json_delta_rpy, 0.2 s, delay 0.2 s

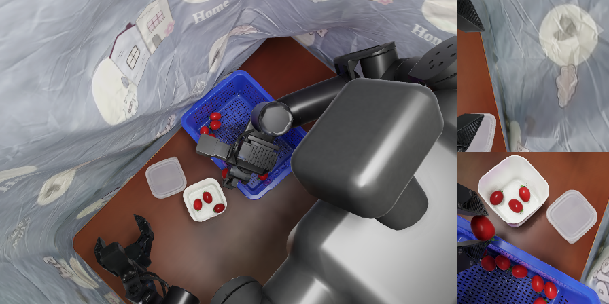R 243 33 155, 13 17 -98, 42 -90 -10, 32. L 372 342 174, 79 -20 -58, -24 -97 1, 103. Camera 122 172 1273, 15 -16 -98, -73 -68 0

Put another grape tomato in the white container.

{"right": {"position": {"x": 1.3, "y": 26.4, "z": -11.6}, "rotation": {"roll": 0.8, "pitch": 0.1, "yaw": -1.3}, "grip": 0.18}}
